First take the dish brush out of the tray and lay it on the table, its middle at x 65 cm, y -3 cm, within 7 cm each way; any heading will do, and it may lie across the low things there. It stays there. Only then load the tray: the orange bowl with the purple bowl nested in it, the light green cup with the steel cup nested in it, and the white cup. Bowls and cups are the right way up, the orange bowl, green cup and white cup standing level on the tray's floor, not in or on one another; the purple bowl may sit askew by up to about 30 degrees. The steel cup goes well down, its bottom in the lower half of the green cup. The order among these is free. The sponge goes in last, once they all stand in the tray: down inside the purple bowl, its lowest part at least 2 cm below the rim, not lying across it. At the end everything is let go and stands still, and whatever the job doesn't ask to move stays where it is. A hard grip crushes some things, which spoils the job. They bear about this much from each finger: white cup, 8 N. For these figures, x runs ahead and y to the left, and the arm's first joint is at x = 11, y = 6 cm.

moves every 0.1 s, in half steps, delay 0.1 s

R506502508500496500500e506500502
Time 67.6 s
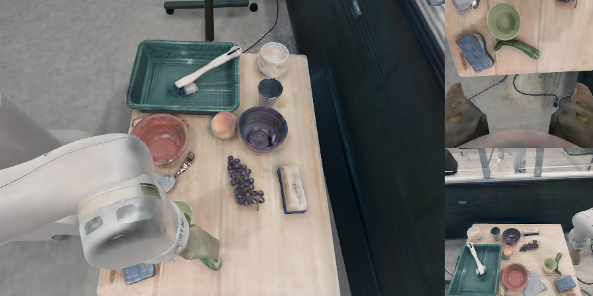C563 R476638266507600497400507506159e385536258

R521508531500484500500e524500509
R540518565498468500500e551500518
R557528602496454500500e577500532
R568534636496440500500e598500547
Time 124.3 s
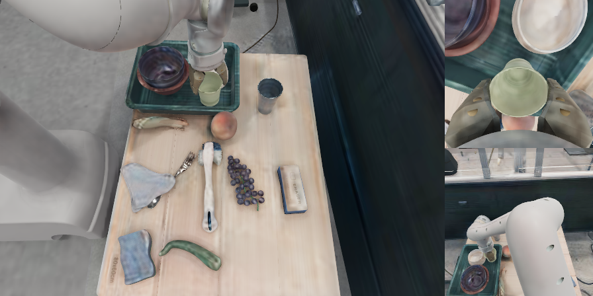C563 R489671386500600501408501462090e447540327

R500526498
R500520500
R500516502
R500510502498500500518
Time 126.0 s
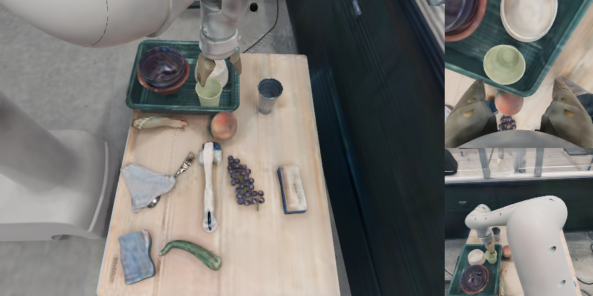C563 R499656384499600500408499462112e445537326

R512484502
hold
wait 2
R512504500496494498500e506506506
R546512496486480490500e521526519
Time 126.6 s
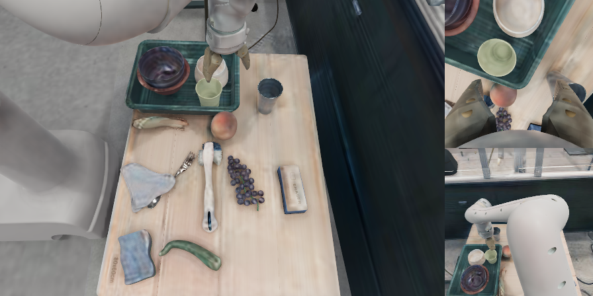C563 R502652384501600500408501461115e446537326

R584522495475466481500e537548535
R606528497467460479500e547566544
R608526492463464479500e548574546
R592524493469474483500e539566541
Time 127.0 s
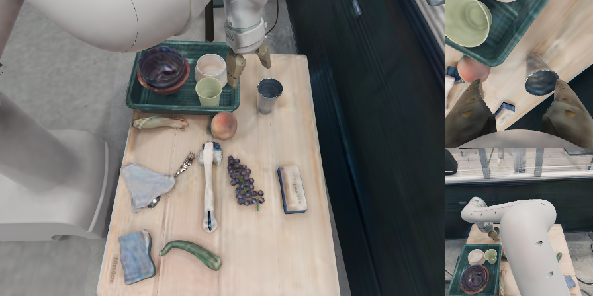C563 R524654380520596480422503438115e452546332

R556518498480484491500e525546529
R522512501490494496500e513522516
R502508504
R500504502
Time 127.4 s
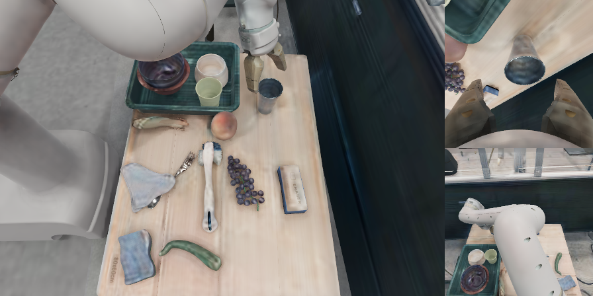C563 R531657380525593473426500432115e456553337

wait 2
R508512500
R516520499
R520524497
R512528498500500500494
